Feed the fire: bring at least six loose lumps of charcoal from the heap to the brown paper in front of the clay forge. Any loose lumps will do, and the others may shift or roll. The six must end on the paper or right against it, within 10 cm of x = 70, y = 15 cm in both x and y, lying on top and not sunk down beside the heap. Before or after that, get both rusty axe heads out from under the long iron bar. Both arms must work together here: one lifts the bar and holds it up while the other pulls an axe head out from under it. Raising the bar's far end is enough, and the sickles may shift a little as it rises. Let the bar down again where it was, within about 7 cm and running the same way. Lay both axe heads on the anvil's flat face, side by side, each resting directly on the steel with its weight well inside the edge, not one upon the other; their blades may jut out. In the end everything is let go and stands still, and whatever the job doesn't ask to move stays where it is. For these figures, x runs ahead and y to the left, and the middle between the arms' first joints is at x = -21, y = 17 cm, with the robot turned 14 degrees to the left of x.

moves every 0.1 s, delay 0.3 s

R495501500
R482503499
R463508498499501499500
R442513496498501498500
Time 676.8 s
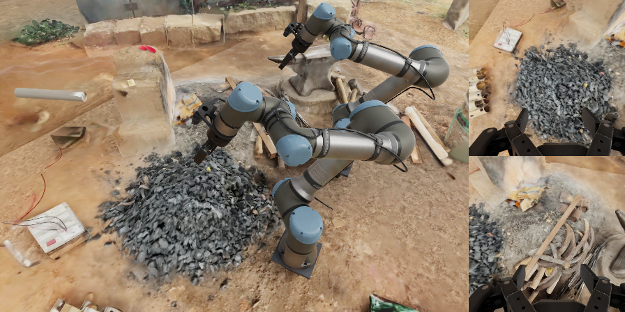C547 R554683567458587524550500587087 L472680411456587522548502588088

R425521492497502498500
R410530486497502498500
R401541479497502497500
R394552472497502496500
R393564464497502496500
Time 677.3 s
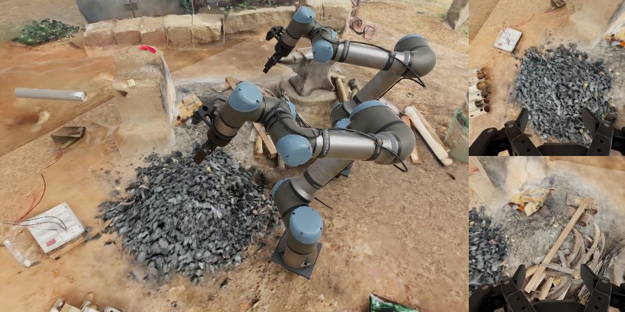C547 R532689565461589523551501586087 L472680411456587522548502588088

R395575456497502497500
R402583450498502497500
R412589446498503497500
R423591445499503497500
R437590446499502497500
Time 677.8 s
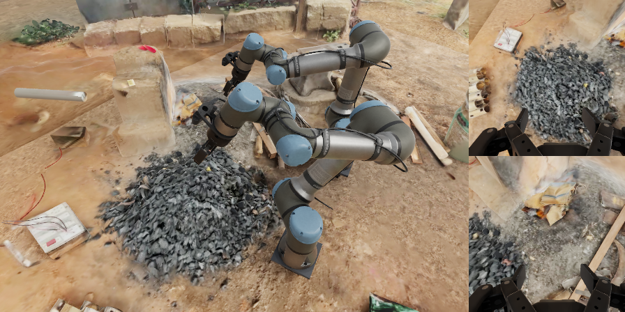C547 R486716549466592520554502584087 L472680411456587522548502588088

R450582450500501497500
R463571458
R475555468500501499500
R485535480
R493515490
